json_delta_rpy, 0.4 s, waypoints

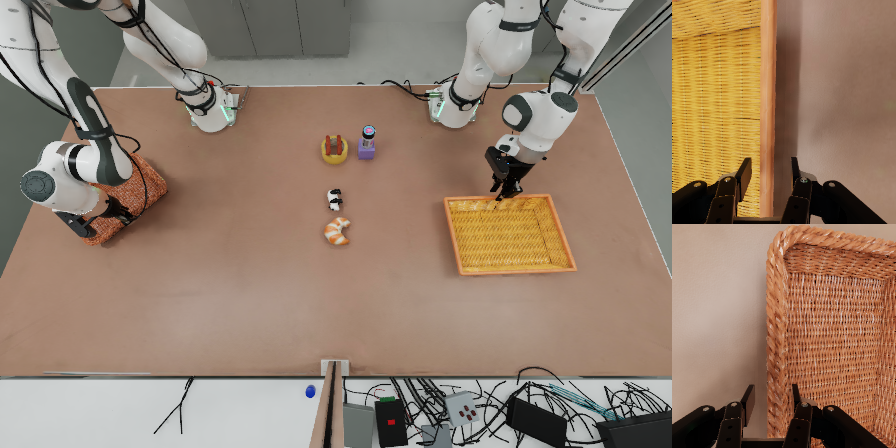R 474 -730 75, -18 -19 -96, -66 -71 27, 41. L 407 602 71, 29 -2 -96, -96 -5 -29, 43. Camera 822 25 938, -33 -1 -94, 0 100 -1

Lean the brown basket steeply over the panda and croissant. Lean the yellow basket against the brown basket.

{"right": {"position": {"x": 0.5, "y": -9.4, "z": -21.3}, "rotation": {"roll": -0.6, "pitch": 0.3, "yaw": -0.1}, "grip": 0.47}, "left": {"position": {"x": 10.2, "y": 6.6, "z": -19.6}, "rotation": {"roll": 2.1, "pitch": -0.9, "yaw": -0.9}, "grip": 0.47}}
